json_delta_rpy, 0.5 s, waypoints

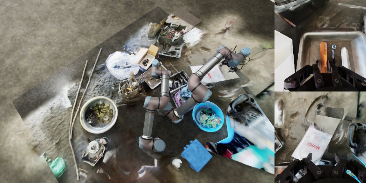R -506 -689 400, 0 0 -100, -79 62 0, 87. L 181 -693 35, -13 -16 -98, -79 61 0, 39. Camera 227 220 1683, 8 -33 -94, -97 -23 0

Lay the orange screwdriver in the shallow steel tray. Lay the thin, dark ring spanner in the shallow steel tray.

{"right": {"position": {"x": 0.0, "y": 0.0, "z": -0.7}, "rotation": {"roll": -0.1, "pitch": 0.1, "yaw": 0.0}, "grip": 1.00}, "left": {"position": {"x": 2.8, "y": 0.8, "z": 75.7}, "rotation": {"roll": 0.3, "pitch": 0.0, "yaw": 0.1}, "grip": 0.55}}
